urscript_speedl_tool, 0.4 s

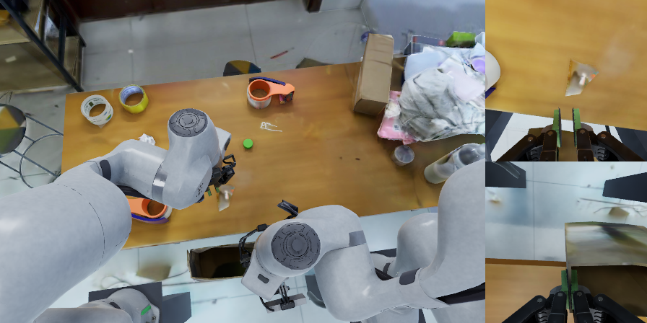R 53 812 41, -7 100 1, -96 -7 -26, 4. L -83 836 218, 3 100 -9, 93 0 35, 17. Camera 956, 0 94 33, 100 0 0

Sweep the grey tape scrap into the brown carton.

speedl(in_tool([-0.001, -0.017, 0.249, 0.00, 0.00, 0.00]), a=5) # right
rq_move(255) # right
speedl(in_tool([0.011, 0.028, 0.140, 0.02, -0.06, -0.04]), a=5) # left
rq_move(220) # left
